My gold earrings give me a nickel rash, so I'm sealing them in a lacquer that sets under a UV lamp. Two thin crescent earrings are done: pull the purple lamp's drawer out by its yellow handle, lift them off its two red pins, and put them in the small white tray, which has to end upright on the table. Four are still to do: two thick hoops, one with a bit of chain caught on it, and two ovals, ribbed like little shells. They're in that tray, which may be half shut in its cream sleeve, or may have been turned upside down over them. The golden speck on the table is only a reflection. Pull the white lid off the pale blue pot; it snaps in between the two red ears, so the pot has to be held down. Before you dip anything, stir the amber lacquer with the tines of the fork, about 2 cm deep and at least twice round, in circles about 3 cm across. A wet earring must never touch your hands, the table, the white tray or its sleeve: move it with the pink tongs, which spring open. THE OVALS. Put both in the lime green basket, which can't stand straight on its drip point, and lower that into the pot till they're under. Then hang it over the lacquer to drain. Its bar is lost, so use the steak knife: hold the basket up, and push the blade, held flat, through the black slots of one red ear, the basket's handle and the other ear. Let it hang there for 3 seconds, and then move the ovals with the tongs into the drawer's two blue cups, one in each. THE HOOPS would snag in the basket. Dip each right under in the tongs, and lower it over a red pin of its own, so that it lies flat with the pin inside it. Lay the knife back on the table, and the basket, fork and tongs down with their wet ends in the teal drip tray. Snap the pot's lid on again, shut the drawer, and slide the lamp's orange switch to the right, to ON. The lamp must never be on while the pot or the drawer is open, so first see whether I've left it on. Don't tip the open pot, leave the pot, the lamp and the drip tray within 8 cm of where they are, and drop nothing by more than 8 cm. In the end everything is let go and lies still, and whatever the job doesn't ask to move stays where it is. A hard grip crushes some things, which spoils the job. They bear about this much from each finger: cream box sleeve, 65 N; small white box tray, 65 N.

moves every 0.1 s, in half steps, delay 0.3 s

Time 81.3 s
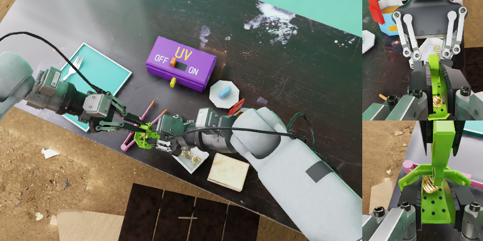C573 R478702301424563516522501598024e577615220 L482687301583553481479498402009e378624238

hold
R519484494
R541470490
R560462490504498499500
R562462485505494496500
R564480478508482493513
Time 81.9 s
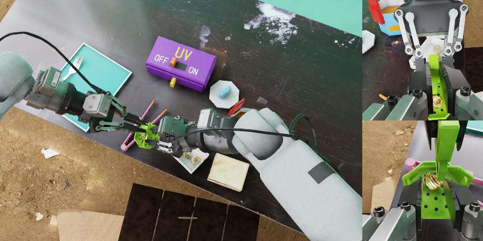C573 R480701300424563516522502598024e579614219 L482687301583553481479498402009e378624238

R564492478512474490513e523494485
R543502491508486491510e514504490
R529510499509488495500
R522526491510480493500
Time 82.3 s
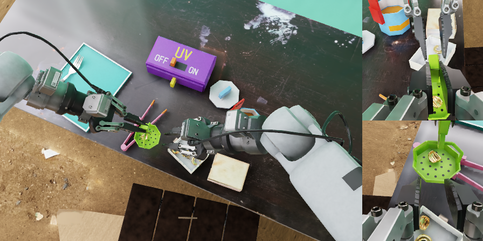C573 R493696296425566511512497599030e586609215 L482687301583553481479498402009e378624238

R525530494508482491500
R518528497506488494500
R510524499505490496500
R506524498503492495500
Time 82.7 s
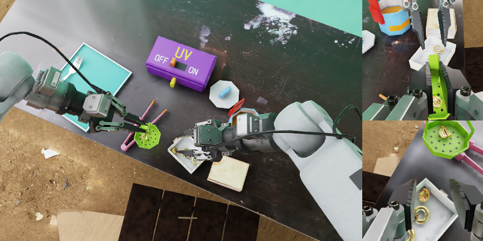C573 R500699294428569507500490600036e586610214 L482687301583553481479498402009e378624238

R504520499503492495500
R504516499503492497500e496514501
R506516498504494499500e500516500
R502512499504496499500
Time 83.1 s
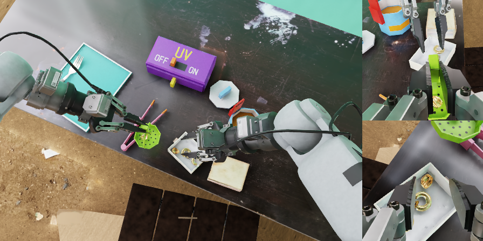C573 R502704294430571504493487599036e584612216 L482687301583553481479498402009e378624238

R504512501503494497500
R502508501
hold
hold
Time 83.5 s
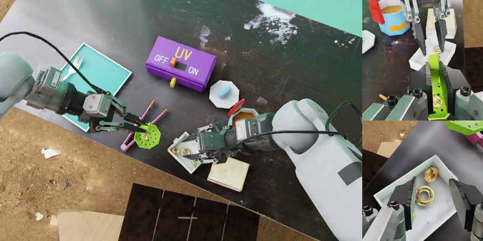C573 R503707293431573503488485598036e583614216 L482687301583553481479498402009e378624238

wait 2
R493512498500500500494
R487522500501500502494
R487520500501500502487
R490516501500500500490
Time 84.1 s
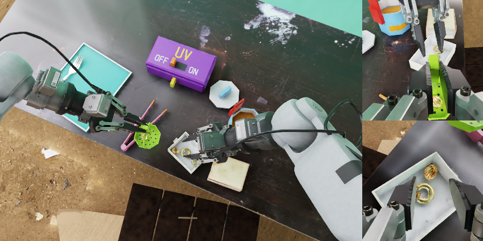C573 R503708294432573502487485598036e582614217 L482687301583553481479498402009e378624238

R490510503502500499493
R490512501
R489512499
R487512498
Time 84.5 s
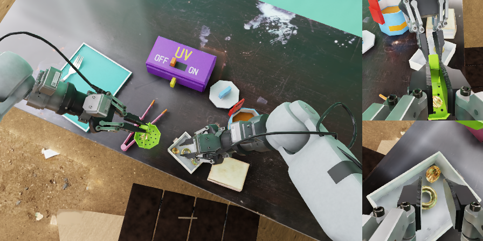C573 R501711294431573502487484598024e581616218 L482687301583553481479498402009e378624238

R488510502e498518499
R494508502e499518498
R496502501498502501494
R502502499498502501494
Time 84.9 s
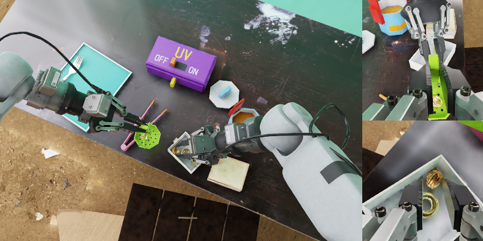C573 R498714293431573502486484598023e580618218 L482687301583553481479498402009e378624238

R502502501500502500488
R501502502500502500490
R502500501500500500492
R502500499500500500493
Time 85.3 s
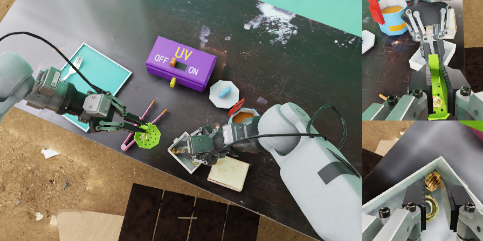C573 R498714294431573502487484598017e579620218 L482687301583553481479498402009e378624238

R500500500500500500495
R500500500500500500495
R500500500500500500504
hold
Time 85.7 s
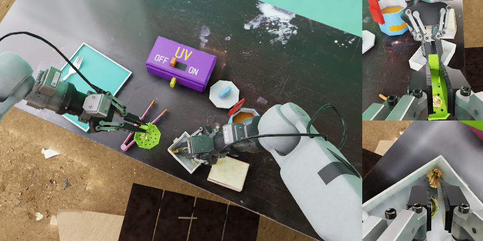C573 R498714294431573503487484598012e580620218 L482687301583553481479498402009e378624238

hold
hold
R515474502499504498500
R532448501497506497500
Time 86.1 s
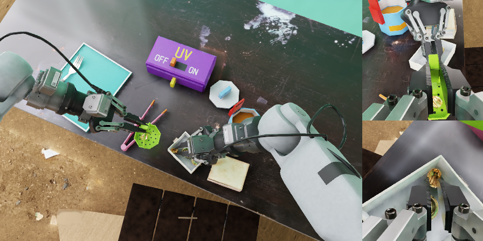C573 R498714294431573503487484598012e580619218 L482687301583553481479498402009e378624238

R509434510493516492500
R474436516489526485500
R444440509487526485500
R442440509487526485500e485466511
R447444510487528483500e479472513
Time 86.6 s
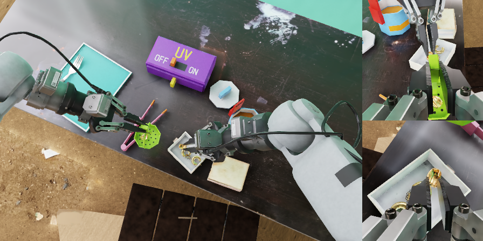C573 R503708295435576505495488599012e584614216 L482687301583553481479498402009e378624238

R443440513487528485500
R461460508493514492500
R482482503
hold
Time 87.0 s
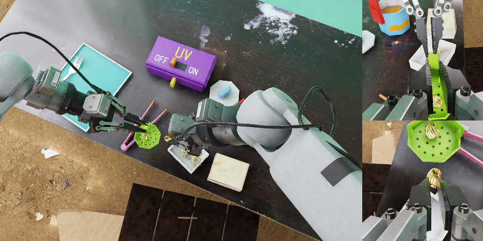C573 R493697298448585510519500598012e581606218 L482687301583553481479498402009e378624238

hold
R491512505
R483524505
R478528503
R482524503
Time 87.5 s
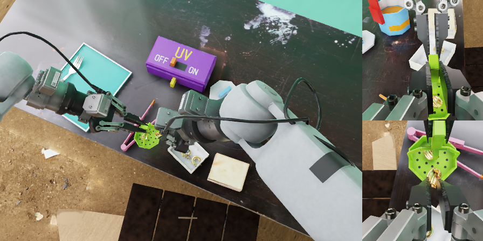C573 R489694298450586510522501598012e577604220 L482687301583553481479498402009e378624238

R487518506
R489516503
R492508502
R492508502
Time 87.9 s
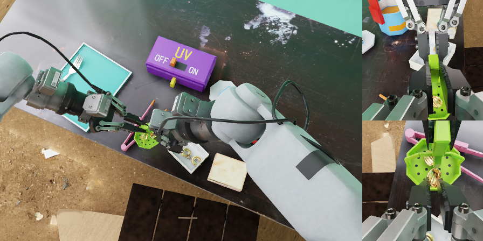C573 R486699299450586510522501597012e575606222 L482687301583553481479498402009e378624238

R491510505
R488512502
R488512502
R492508502502500499514
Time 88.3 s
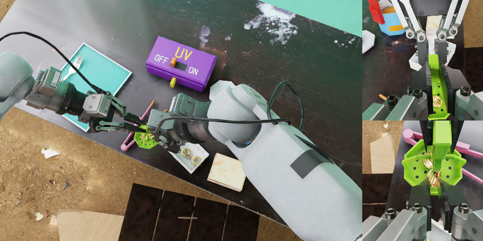C573 R485701299450586510522501597012e573608222 L482687301583553481479498402009e378624238

R496504501502500499506
Re496490501
Re494490502
hold
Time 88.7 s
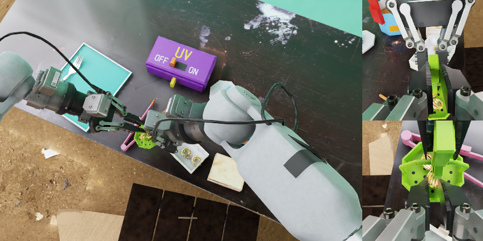C573 R483702300451586511523501597016e572609223 L482687301583553481479498402009e378624238

R494496500
R496496499
R498496501
hold
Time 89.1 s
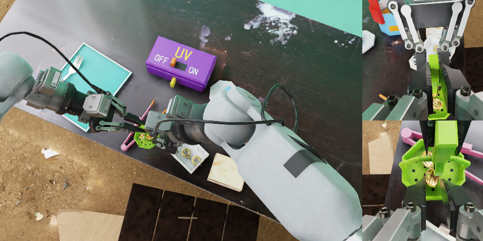C573 R483703300451586511523501597018e572608223 L482687301583553481479498402009e378624238

hold
hold
hold
R516478497
